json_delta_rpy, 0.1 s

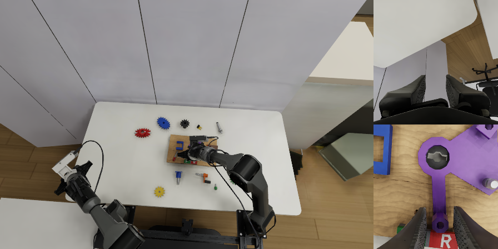R 305 -28 46, 27 3 -96, 7 -100 -1, 27. L 146 488 207, 41 54 -73, -79 62 1, 32. Camera -95 6 1091, 49 0 -87, 3 -100 1

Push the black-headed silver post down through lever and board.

{"right": {"position": {"x": 1.0, "y": -2.0, "z": 7.2}}}
